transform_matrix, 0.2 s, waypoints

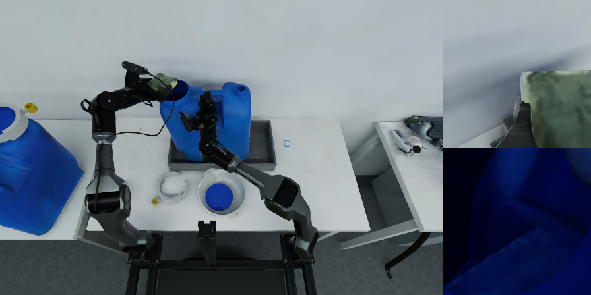R 450 57 374, 100 3 -1, 0 19 98, 18. L 462 220 416, 77 -50 -39, -50 -86 10, 72. Camera -129 21 996, 51 -2 -86, 0 -100 2
right matrix: -0.032 0.001 0.999 0.450 0.982 0.187 0.031 0.057 -0.186 0.982 -0.007 0.374; gripper: 0.018
left matrix: 0.387 -0.504 0.772 0.462 -0.121 -0.858 -0.499 0.220 0.914 0.100 -0.393 0.416; gripper: 0.072

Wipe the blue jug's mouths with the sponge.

right matrix: -0.033 0.014 0.999 0.450 0.983 0.180 0.030 0.055 -0.180 0.984 -0.020 0.374; gripper: 0.011
left matrix: 0.369 -0.477 0.798 0.457 -0.097 -0.873 -0.478 0.233 0.924 0.099 -0.368 0.411; gripper: 0.061
